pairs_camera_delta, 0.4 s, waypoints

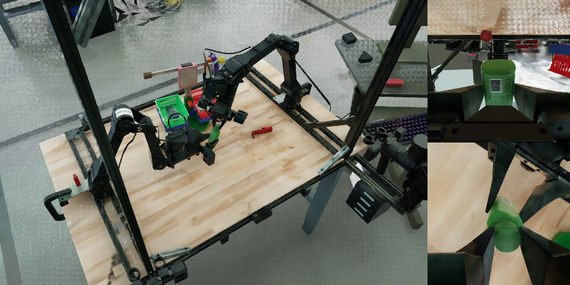R 16 -65 1260, -25 80 54, -91 -39 16, 21. L -3 -16 1292, 79 -38 47, -60 -60 53, 38. Camera 1036, 0 -67 -74

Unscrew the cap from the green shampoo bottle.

R: position x=+0 y=+0 z=-1 rotation rx=+14.0 ry=-42.3 rz=-28.4 grip=-21 | L: position x=+0 y=+1 z=+0 rotation rx=+0.0 ry=+0.0 rz=+0.1 grip=-38
